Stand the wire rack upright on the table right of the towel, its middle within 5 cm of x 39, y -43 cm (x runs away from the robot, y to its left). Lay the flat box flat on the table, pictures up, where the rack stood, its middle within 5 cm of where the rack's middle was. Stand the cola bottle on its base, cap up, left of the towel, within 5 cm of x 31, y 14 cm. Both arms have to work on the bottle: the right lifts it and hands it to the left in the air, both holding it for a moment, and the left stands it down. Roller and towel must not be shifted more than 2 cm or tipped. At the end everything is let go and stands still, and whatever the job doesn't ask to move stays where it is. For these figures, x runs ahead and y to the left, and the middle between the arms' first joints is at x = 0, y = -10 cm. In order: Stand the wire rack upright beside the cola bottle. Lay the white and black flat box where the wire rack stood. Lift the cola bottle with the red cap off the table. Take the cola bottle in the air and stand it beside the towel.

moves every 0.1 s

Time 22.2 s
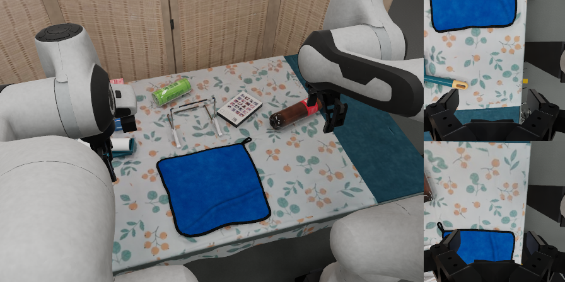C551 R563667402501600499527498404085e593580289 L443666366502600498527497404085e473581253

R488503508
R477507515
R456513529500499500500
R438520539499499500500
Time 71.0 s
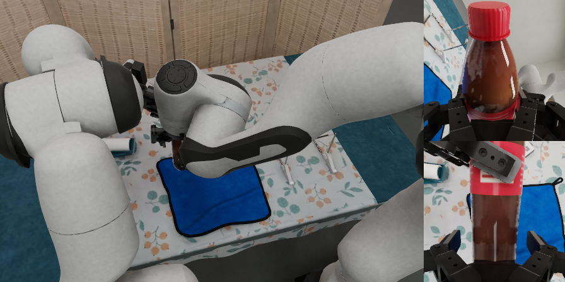C551 R480681395494594533599501514085e576573320 L481674413595515472506405469052e447595341

R509439481
R527437485 L494500491506500500490
R544441491 L488501482511500501490
R555458499 L477502466521500503490
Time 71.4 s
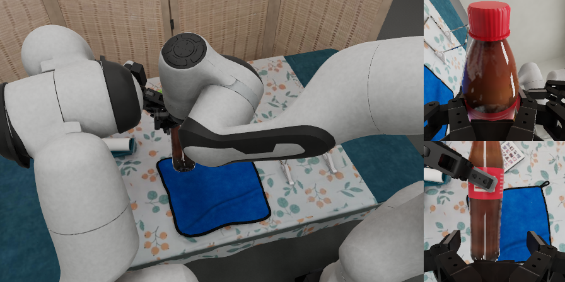C551 R486665393494594533599501514085e584574310 L480676411595515471504407463052e446594339

R559474503 L467502453528499505490
R550488501 L461499444534498507490
R539494499 L460496439536497507490
R523497495 L462495437537497507490
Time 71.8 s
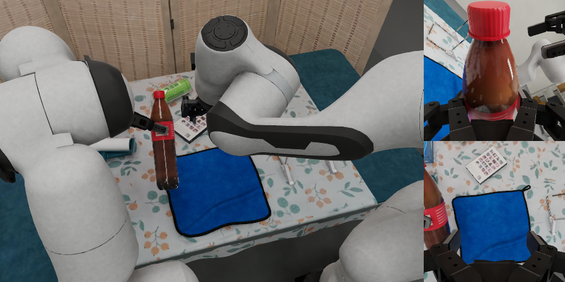C551 R500660396494594535599501514085e593576301 L469678398594526478506424435052e446587329

R512498493 L465496436537497507490
R505498492 L467498437537497508490
R502498492 L467499438537497508490
R502498493 L467500439537497508490
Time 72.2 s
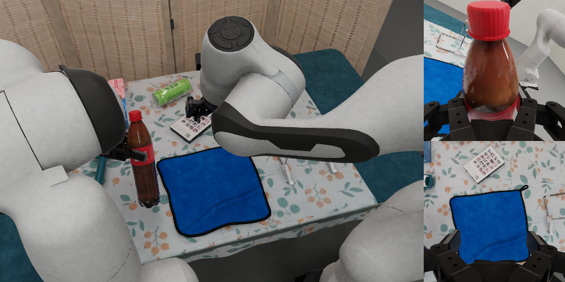C551 R502660396495594534599501514085e595577300 L457678382593536492510454412052e448578313

R502498493 L467500440537498507490
R502497494 L468511442535498507490
R502497496 L470522445534498507490
R502498498 L480535459525498506490
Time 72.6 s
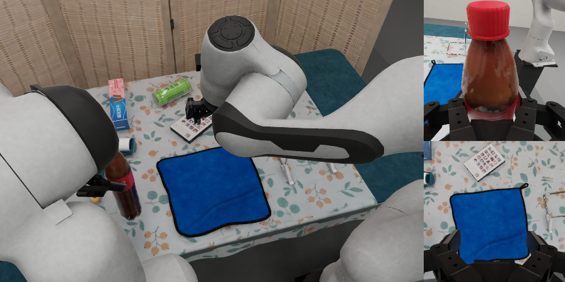C551 R502659394495594534599501514085e596577300 L447682366591540508514488402052e450575300

L489544472516499505490
L497542485508500504490
L499539493503501503490
L498532498
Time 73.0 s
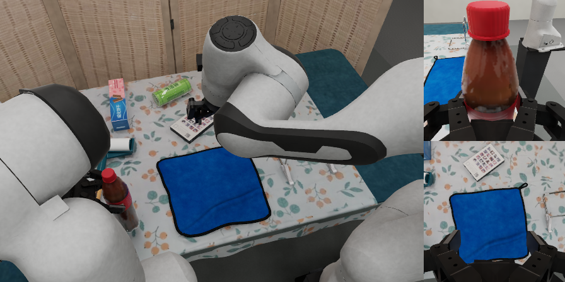C551 R502659394495594534599501514085e596577300 L446693360590542513515499401052e448576301

L497527501
L498519503
L498511505
L498506507
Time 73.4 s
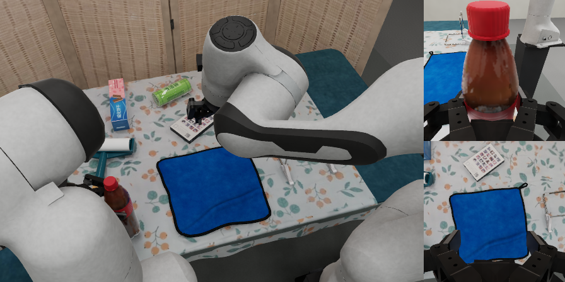C551 R502659394495594534599501514085e596577300 L446698359590542512514498401052e446577305

L497504508
L497503508
L497503508
L498503507
